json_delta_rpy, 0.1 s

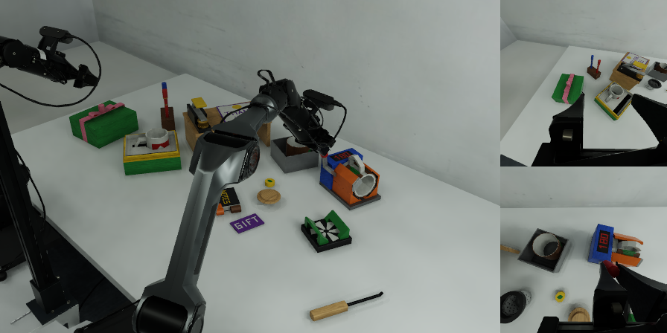R 571 -150 130, 59 -12 -80, -9 -99 8, 19. L 250 360 261, 79 21 -57, 24 -97 -1, 82. Camera -274 -748 738, 60 59 -54, 70 -71 -1

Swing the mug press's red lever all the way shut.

{"right": {"position": {"x": 0.0, "y": -1.3, "z": -1.5}, "rotation": {"roll": -0.2, "pitch": 0.2, "yaw": -0.2}}}
